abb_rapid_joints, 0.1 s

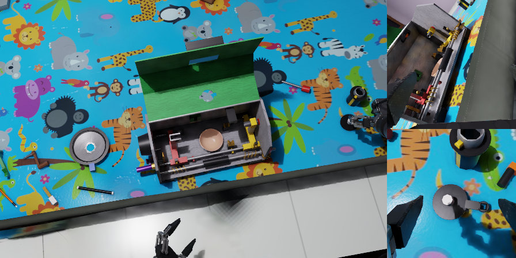R joints -46 34 0 60 62 -32 -7, 542 -558 304, 53 -2 -85, -10 -99 -4, 86. L joints 43 -45 74 -74 23 -19 -60, 280 70 306, 67 -74 -11, -52 -35 -78, 99. Camera 105 84 1605, 35 -6 -93, -17 -99 0
T_ROB_R: MoveAbsJ [-45.6,34.1,0.4,59.7,62.1,-31.9,-7.0], vmax, fine, tool0;
T_ROB_R: g_MoveTo 86.3;
T_ROB_L: MoveAbsJ [43.3,-44.7,73.6,-73.9,23.3,-19.0,-60.2], vmax, fine, tool0;
T_ROB_L: g_MoveTo 99.5;

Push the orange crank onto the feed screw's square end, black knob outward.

T_ROB_R: MoveAbsJ [-44.5,37.2,3.9,56.9,66.0,-34.1,1.4], vmax, fine, tool0;
T_ROB_R: g_MoveTo 87.2;
T_ROB_L: g_MoveTo 100.0;
